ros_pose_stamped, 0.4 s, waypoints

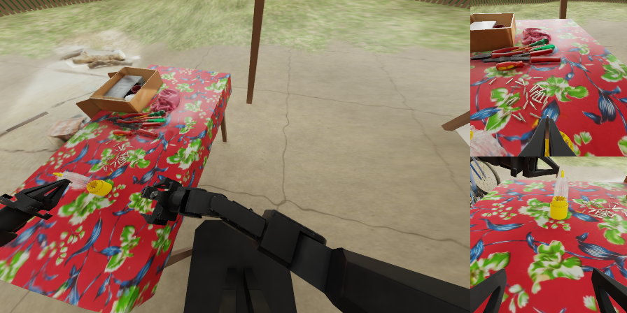R 309 294 92, 10 96 -27, 99 -11 0, 82. L 352 567 125, 92 -31 -25, -33 -94 -2, 3. Base. Camera 217 26 521, 51 1 -86, 1 -100 0
right_pose: {position: {x: 0.3086, y: 0.2942, z: 0.0924}, orientation: {x: -0.592, y: -0.534, z: -0.451, w: 0.402}}
right_gripper: {position: 0.0825}
left_pose: {position: {x: 0.3521, y: 0.5667, z: 0.1246}, orientation: {x: 0.779, y: -0.137, z: 0.605, w: 0.094}}
left_gripper: {position: 0.0030}
base: {forward: 0.0000, left: 0.0000, turn_left: 0.000}

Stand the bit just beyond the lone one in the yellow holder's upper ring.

right_pose: {position: {x: 0.3084, y: 0.2945, z: 0.0923}, orientation: {x: -0.593, y: -0.531, z: -0.454, w: 0.399}}
right_gripper: {position: 0.0821}
left_pose: {position: {x: 0.3382, y: 0.5642, z: 0.0916}, orientation: {x: 0.725, y: -0.090, z: 0.676, w: 0.095}}
left_gripper: {position: 0.0000}
